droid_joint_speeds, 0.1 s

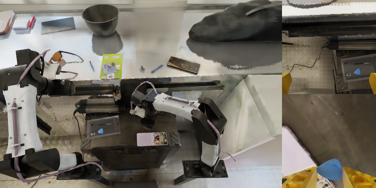R joints 50 110 80 -61 0 -13, 223 -40 57, -1 -1 -100, 90 -44 0, 29. L joints 14 78 99 -85 5 12, 273 363 304, 45 2 -89, 2 -100 -1, 94. Camera -126 15 859, 56 -1 -83, -1 -100 1

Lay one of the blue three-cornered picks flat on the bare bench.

[-0.27, 0.05, -0.06, 0.15, 0.03, -0.38, 0.80, 0.00, 0.00, 0.00, 0.00, 0.00, 0.00, 0.00]
